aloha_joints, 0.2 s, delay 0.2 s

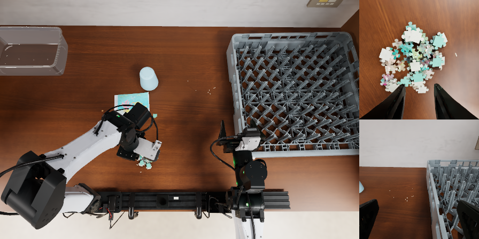R joints -1 1 1 -5 -4 1, 246 -240 176, 99 5 -9, 5 -100 -2, 94. L joints -34 90 50 -56 8 72, 174 101 49, -15 -7 -99, -95 28 12, 35. Camera 32 -45 885, 30 -1 -95, 0 -100 1
[-0.593, 1.565, 0.881, -0.969, 0.132, 1.259, 0.38, -0.010, 0.018, 0.011, -0.086, -0.064, 0.009, 1.00]

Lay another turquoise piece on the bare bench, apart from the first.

[-0.500, 1.552, 0.811, -0.893, 0.247, 1.399, 0.38, -0.010, 0.018, 0.011, -0.086, -0.064, 0.009, 1.00]
